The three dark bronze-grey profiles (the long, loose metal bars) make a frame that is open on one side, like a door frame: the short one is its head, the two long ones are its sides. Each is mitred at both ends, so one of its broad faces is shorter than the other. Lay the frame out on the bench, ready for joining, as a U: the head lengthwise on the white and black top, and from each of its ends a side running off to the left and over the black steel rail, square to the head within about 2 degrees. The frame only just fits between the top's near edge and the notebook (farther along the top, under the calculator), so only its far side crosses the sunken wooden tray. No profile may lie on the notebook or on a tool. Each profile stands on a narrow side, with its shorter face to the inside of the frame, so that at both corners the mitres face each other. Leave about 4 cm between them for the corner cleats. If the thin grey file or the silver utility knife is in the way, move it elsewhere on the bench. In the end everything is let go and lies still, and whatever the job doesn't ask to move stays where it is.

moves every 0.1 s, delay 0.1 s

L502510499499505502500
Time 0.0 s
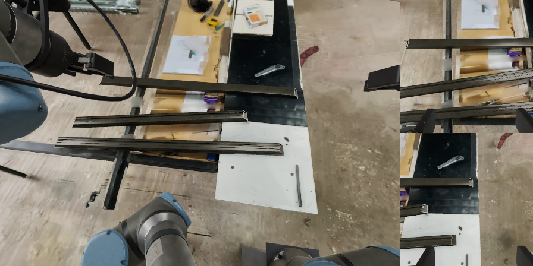C563 R590586315504586550599502489087 L437589334505588547599501488088

L504521497497510504500
L508538495495518508500
L510547494495523510500
L512557493495528512500
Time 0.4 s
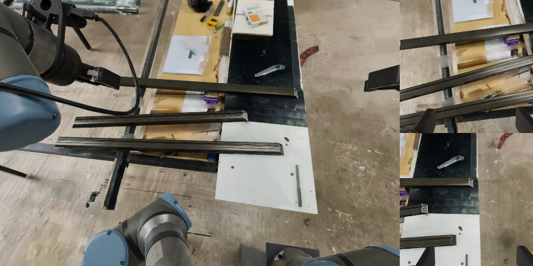C563 R590586315504586550599502489087 L439598333506590543596506473088

L513561493495529513500
L514564492497530514494
L513564493498530515494
L513565492500530515492
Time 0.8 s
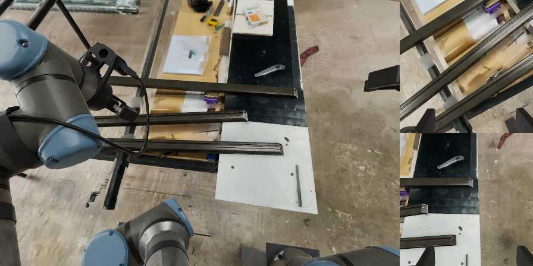C563 R590586315504586550599502489087 L444621330505593536577519439085

L513565493501530515500
L514567492503530515500
L514566493505530515500
L515568492507530514500
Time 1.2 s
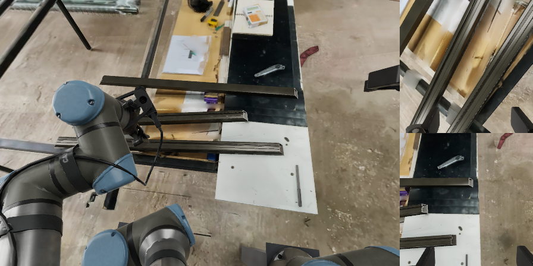C563 R590586315504586550599502489087 L449645328501593537543533416080

L514568493508530513500
L513564495508526511494
L512560498508523509494
L508545503505514505495
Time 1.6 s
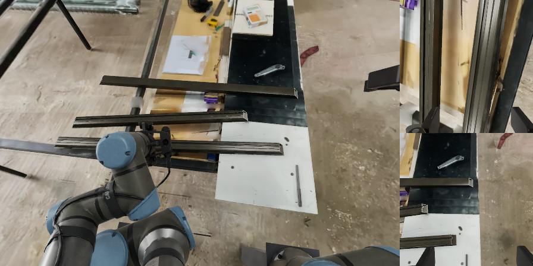C563 R590586315504586550599502489087 L454669326501589546505546411077

L505533507502507502500
L501515507
L501507502
L500500500
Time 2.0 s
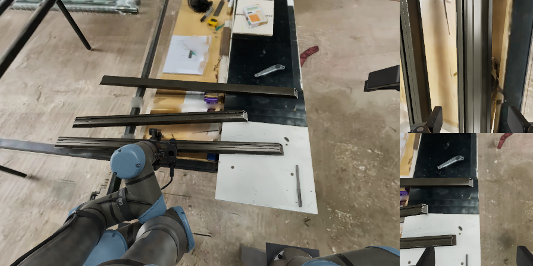C563 R590586315504586550599502489087 L456680328503587548495548413074

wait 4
L500505503
L500509505
L500513507
L500512506
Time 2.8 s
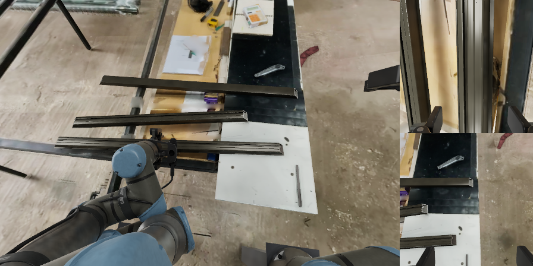C563 R590586315504586550599502489087 L455682329502587548495549413074

L500513507
L500512507
L501512508
L500511508
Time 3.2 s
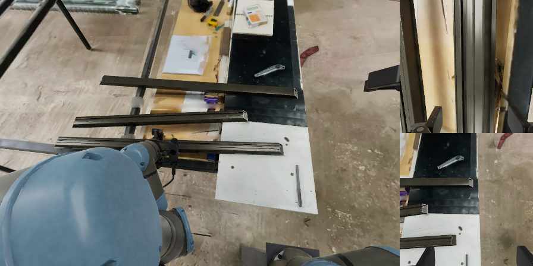C563 R590586315504586550599502489087 L456687331502588548495548413074

L500512508
L500512507
L501512507
L500512507
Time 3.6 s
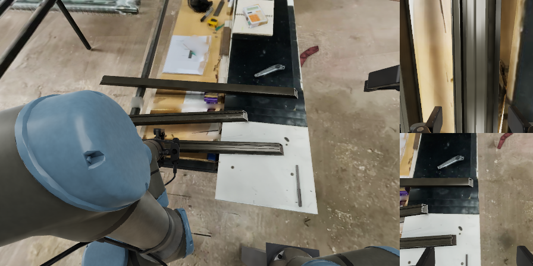C563 R590586315504586550599502489087 L456692334502588548495548413074

L500508505500500500460
L500504503500500500460
L500500502500500500460
L499500501500500500460
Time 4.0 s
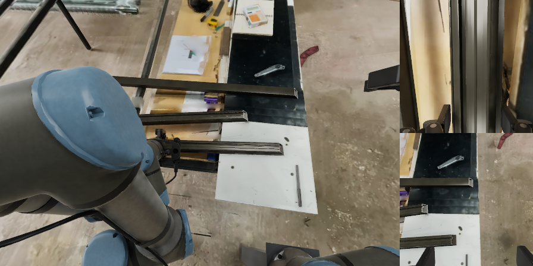C563 R590586315504586550599502489087 L456694335502588548495548413052

L499500500500500500460
L500500500500500500460
L500500500500500500460
hold
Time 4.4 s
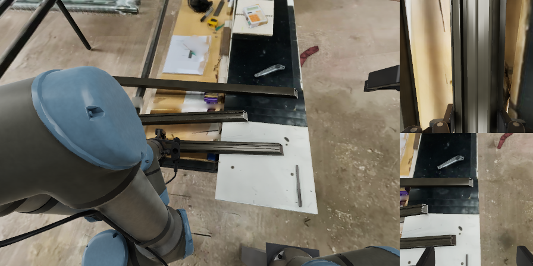C563 R590586315504586550599502489087 L456694335502587548495548413047

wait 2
L500488500495500500490
L500476499490500500490
L500466495483500501490
L500476494487500501490
L500474490482501502490
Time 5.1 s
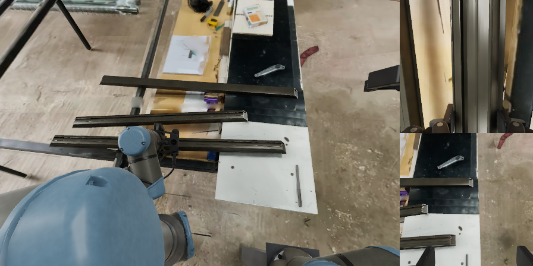C563 R590586315504586550599502489087 L456687334502594535495535406047

L499484477477501502490
L499484468470502503490
L499497460468502502490
L499497462468503502490
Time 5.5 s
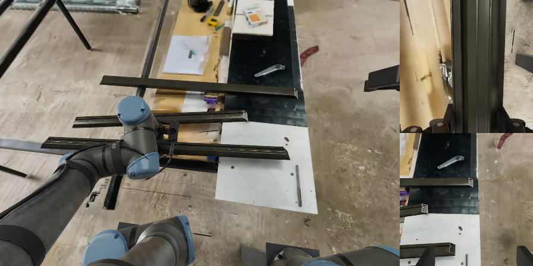C563 R590586315504586550599502489087 L456681324500600504493504400047

L499498461468503503490
L499498461469503504490
L499497461469503504490
L499498460468502504490
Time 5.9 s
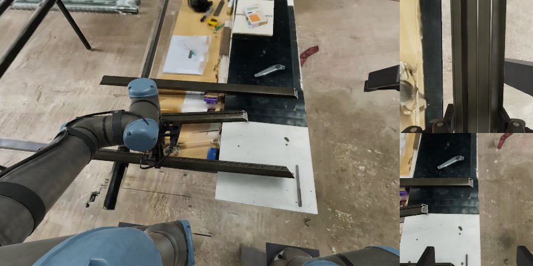C563 R590586315504586550599502489087 L455681309496593463490463408047

L499497461468502504490
L499498462468502504490
L499501470471502504490
L500504477473502504490
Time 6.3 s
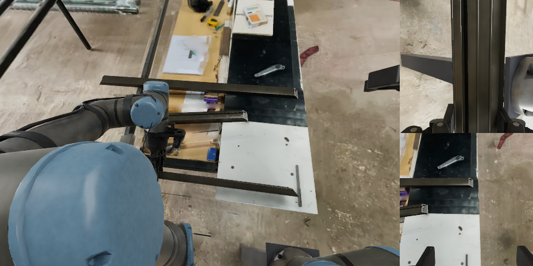C563 R590586315504586550599502489087 L455680295491570429490428431047

L500507489480501503490
L500507495484501502490
L499505500493500501490
L500502500497500501490
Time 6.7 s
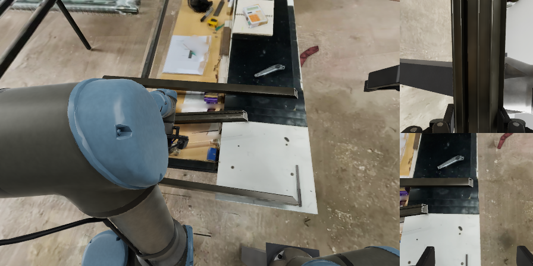C563 R590586315504586550599502489087 L455682291488550414492413451047

hold
hold
hold
hold
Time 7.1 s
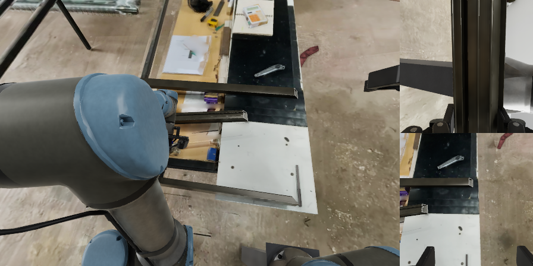C563 R590586315504586550599502489087 L455682291487549413493413452047

L500508500
L500517500
L500521500
L500519500
L500511499500500500527
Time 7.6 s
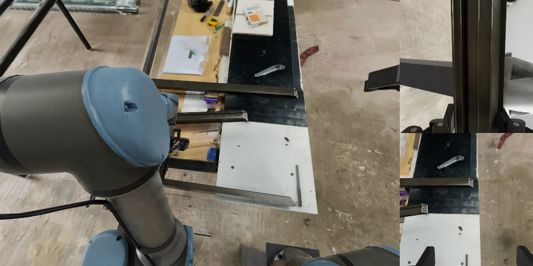C563 R590586315504586550599502489087 L455688291487549414493413452047

L500505499500500500527
L500500499500500500527
L500500500500500500521
L500500500500500500508
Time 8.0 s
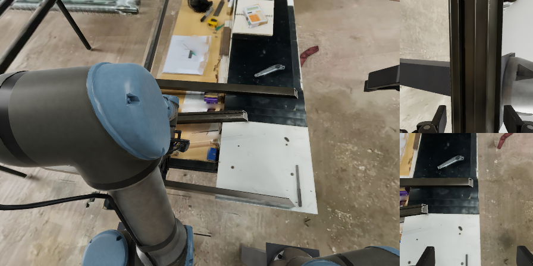C563 R590586315504586550599502489087 L455690291487548413493413452070

hold
hold
R499512497498500500500 L502494512
R498525494496500500500 L503487523
R496546488492500501489 L507477543
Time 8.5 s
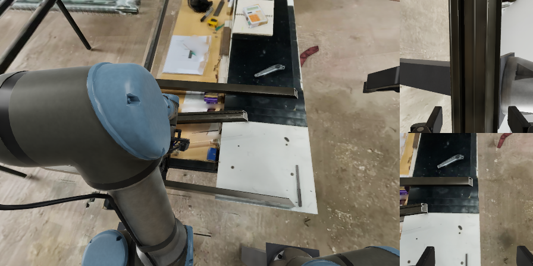C563 R590588315504587549599501489087 L455688293487549414493413452074

R494557485491500501489 L509473552
R493567483489500501481 L512474565502500500500
R493570482489500501491 L514479568504500499500
R493572482488501501484 L517488572507500499500
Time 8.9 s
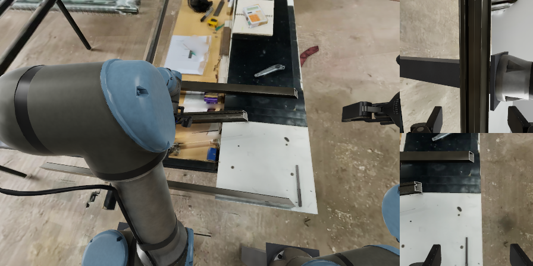C563 R588609309503592538599501489072 L458679313487550414493413451074

R493573481488501501492 L519494572509500498500
R493572482488500501484 L520498573510500499500
R493573481487500501492 L520499573510499498500
R493573481487500501484 L520500573509499499500
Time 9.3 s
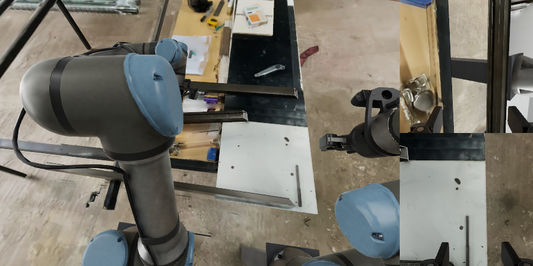C563 R585636302502597523599501488056 L465676340488560421491420441074

R493573481487501501492 L520500573510499498500
R493573482488500502484 L520499573510500499500
R493572483489500502492 L520499573510500499500
R495567486491500501489 L520500573509500499500
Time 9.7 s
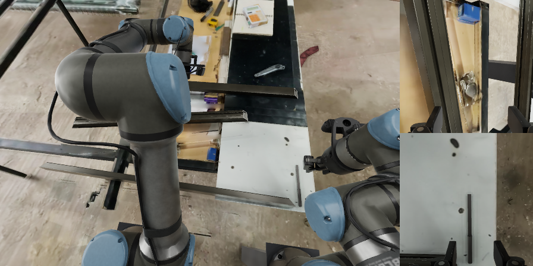C563 R583663296500600507599500488041 L472676368490570429490429431074

R497563490494501500500 L521500573510499498500
R498549495497500500500 L521500573510499498500
R499538498 L520500573510499499500
R500519500 L519503568509500499500
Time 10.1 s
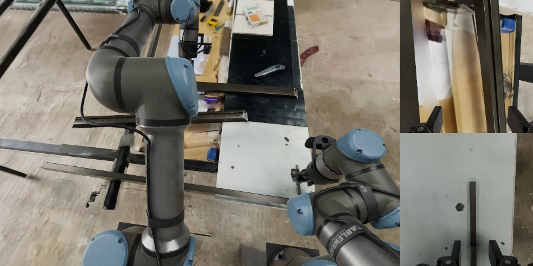C563 R582685292500600500599500488034 L480675395492579439490438422074

R500508499 L518505564509500499500
L512513536506500499500
L506521513
L501516496
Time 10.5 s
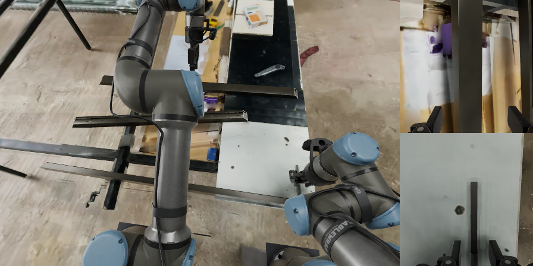C563 R582688292500600500599500488034 L485677415493584447489447416074

L501505500
hold
hold
hold
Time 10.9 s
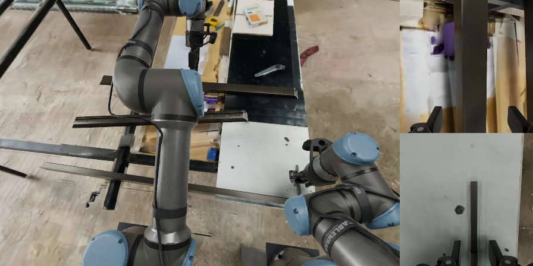C563 R582688292500600500599500488034 L485680414493585447489447416074

hold
R500506500 L500505497
R500511500 L500510494
R500514501 L499513492
R500512501 L499512492
R500507500500500500466 L499512492
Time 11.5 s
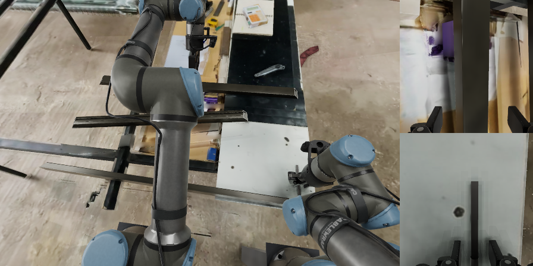C563 R581692292500600500599500488034 L485684412493584447489446416074

R500503500500500500466 L499512492
R500501500500500500467 L499512493
R500501500500500500481 L499512492
R500500500500500500492 L498512492
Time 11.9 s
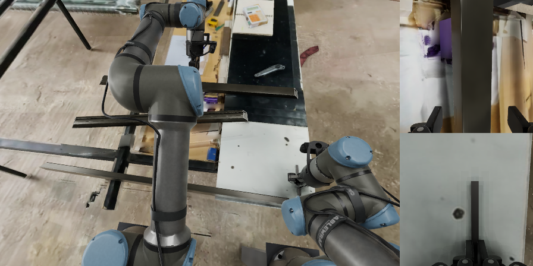C563 R581693292500600500599500488008 L485688409493584447489446416074

R500500500500500500492 L498512492
R500500500500500500492 L498512493
L498512493
L499507495500500500460
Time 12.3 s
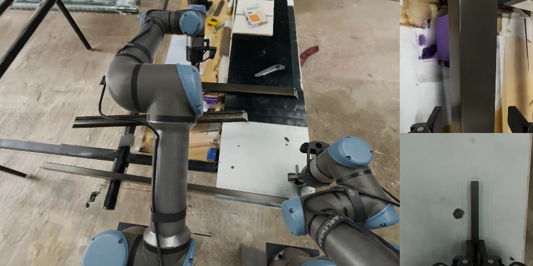C563 R581693292500600500599500488008 L485693406493584447489447416074

L499503498500500500460
L499500500500500500460
L499500500500500500460
L499500500500500500460
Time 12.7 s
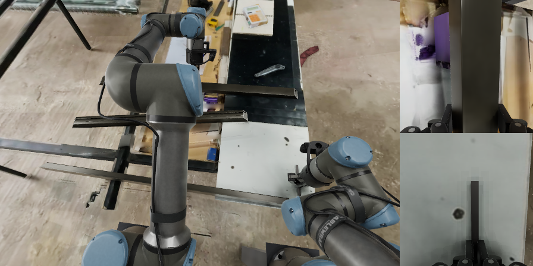C563 R581693292500600500599500488008 L485694405493584447489446416050

L499500500500500500460
R500489500 L499486501506500499460
R500477500 L500472502512500498490
R498459503 L501463520523500497490
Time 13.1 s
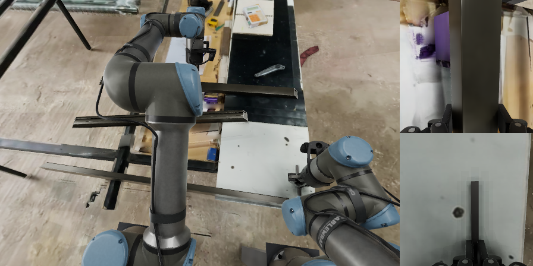C563 R582691292500600500599500488008 L484692405494587450489450414050

R496450504 L501464539529500496490
R481457520 L501478561531500496490
R468470533 L501489571530500496490
R464502536 L502499578530500496490
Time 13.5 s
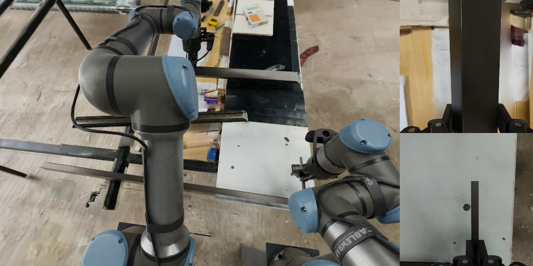C563 R578676296500600500599500488008 L485681421498599484487483402050

R471522529 L501500578530501496490
R485540515 L502501578529501496490
R494542506 L501500578529501496490
R501536499 L502498579530500496490
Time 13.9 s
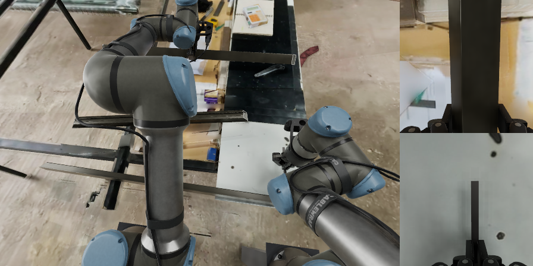C563 R568683306500600500599500488008 L485681450503598522487522403050

R500527500 L501499578530500496490
R500512500500500500527 L502499578530500496490
R500505500500500500527 L501498579529501496490
R500500500500500500527 L502501568529501496490
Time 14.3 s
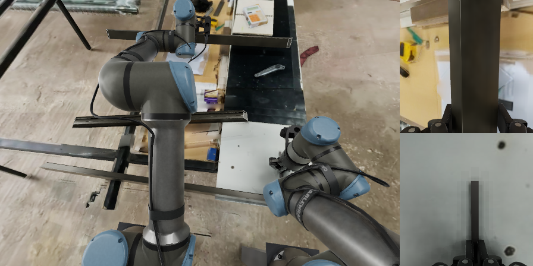C563 R568692306500600500599500488012 L485680479508582557489558419050

R501500500500500500516 L501504557529501496490
R500500500500500500505 L501508530523500496490
L500509513518500497490
L501507500509500498490
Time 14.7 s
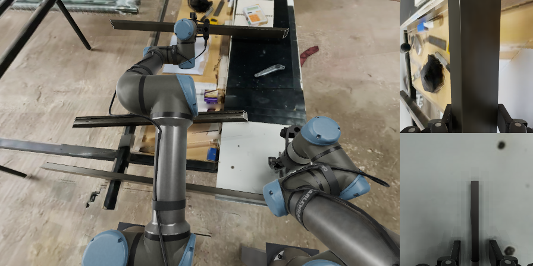C563 R568692306500600500599500488034 L486681497511558581491582443050

L501505500504500499490
hold
hold
hold
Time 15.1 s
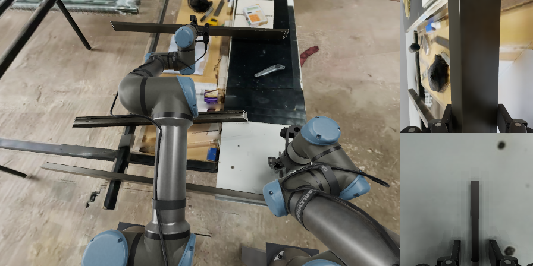C563 R568692306500600500599500488034 L486683497512553584492585448050

L500509500
L500518501
L500521501
L500518500
L500509500500500500524
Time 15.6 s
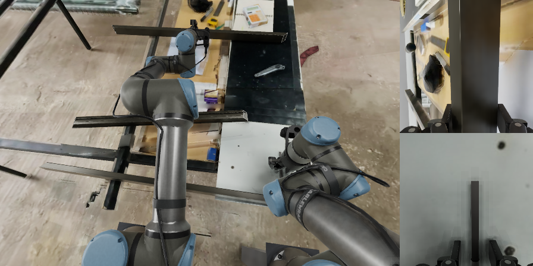C563 R568692306500600500599500488034 L486689497512553584492585447050

L500504501500500500524
L500500501500500500524
L500501500500500500518
L500502499499500500505
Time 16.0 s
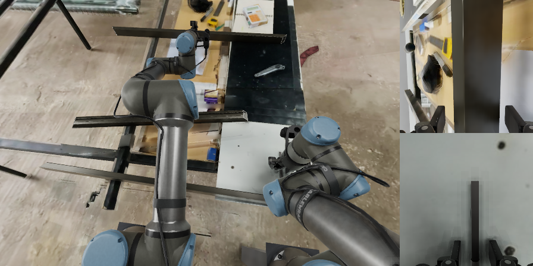C563 R568692306500600500599500488034 L486690497512553584492585448071

hold
hold
hold
hold
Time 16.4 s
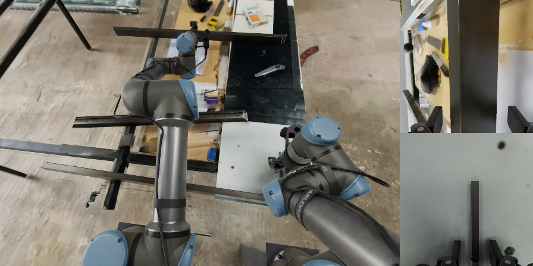C563 R568692306500600500599500488034 L486690497512554584492584447074

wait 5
R500487500 L499493490
R500473500 L497487479
R502451501 L494475462
R503440501501500500500 L492470453
R511430504505500500500 L489469442499500501500
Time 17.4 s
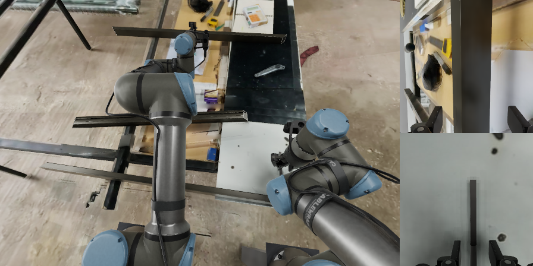C563 R568681306500600500599500488034 L485685488512554583493584447074

R517429505509500499500 L487473438498499501500
R527430507513500499500 L483483433496498501500
R531432508515500498500 L481490432496498500500
R536434509516500498500 L479496431495497501500
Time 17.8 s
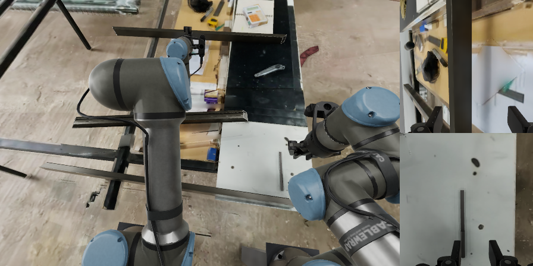C563 R575655308501599512599501488034 L480677464510557582493582444074

R535433509517500498500 L480497432494497501500
R536433509517500499500 L479497432493497501500
R535433509517499499500 L479498432494498501500
R533438508515499499500 L479498431494498501500
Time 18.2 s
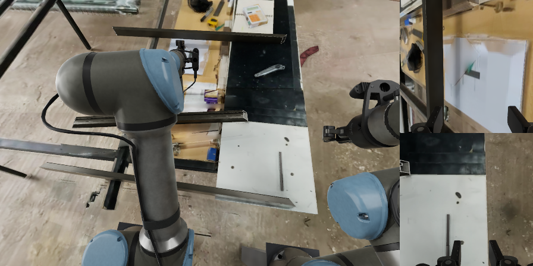C563 R588630311503594533599501489034 L472676438507563577494577437074

R530443508514500499500 L480498431494497501500
R523457506511500499500 L479497431494497500500
R518467504508500499500 L479498432494497500500
R509484502504500499500 L479498432494498500500
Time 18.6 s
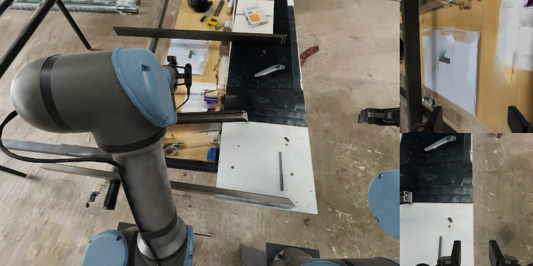C563 R598611314503588548599502489034 L464675412504569572496572431074

R504492501 L480498432493497501500
L480499431493497501500
L479499431493497500500
L479499431494498500500
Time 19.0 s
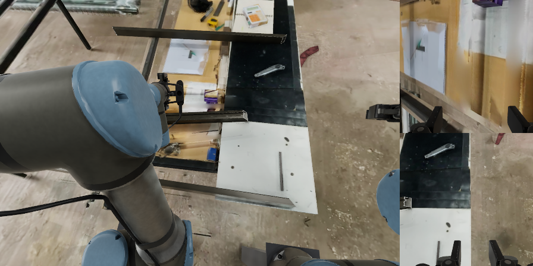C563 R600608314504586550599502489034 L457674387501575566498566425074

L479499431494498500500
L481501436494498500500
L481503441494497500500
L488511468496498500500
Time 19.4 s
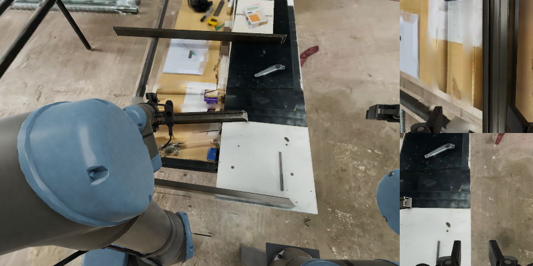C563 R600608314504586550599502489034 L449674362499580559501559420074

L493518492
L499515506
L499506503
hold
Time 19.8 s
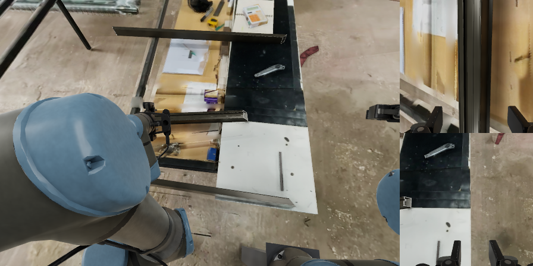C563 R600608314504586550599502489034 L447679357499582557502557418074

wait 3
L500504503
L500508506
L500511508
L500511508
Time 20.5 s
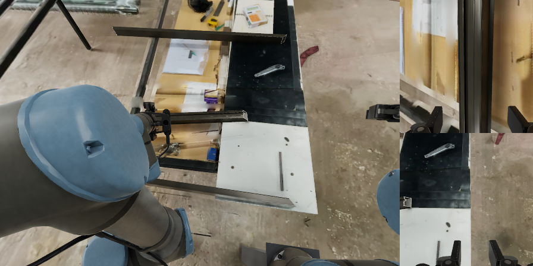C563 R600608314504586550599502489034 L447681358499582557502557418074

L500512508
L500512508
L500512508
L500511508
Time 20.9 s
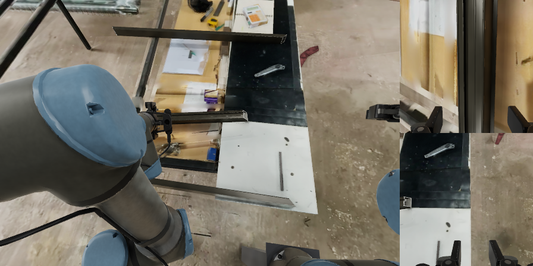C563 R600608314504586550599502489034 L447685361499582557502557418074

L500512508
L500512508
L500512508
L500512508
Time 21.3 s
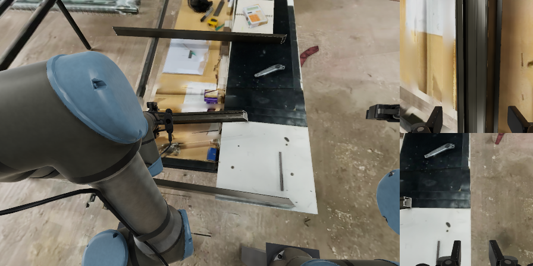C563 R600608314504586550599502489034 L447689364499582557502557418074

L500511508
L500511507
L500507505500500500460
L500504502500500500460
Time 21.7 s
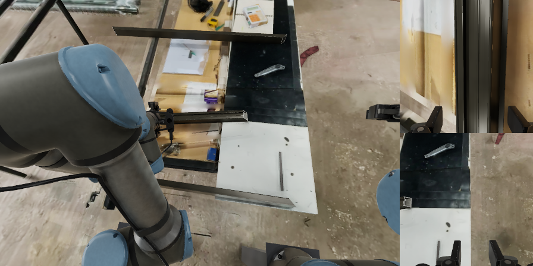C563 R600608314504586550599502489034 L447693367499582557502557418073

L500501500500500500460
L500501500500500500460
L500501500500500500460
L500501500499500500460
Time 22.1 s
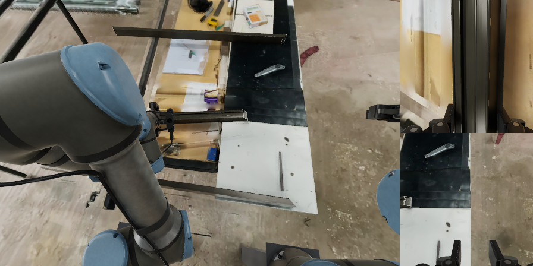C563 R600608314504586550599502489034 L447693367499582558502558418047

L500501499499500500460
hold
hold
hold
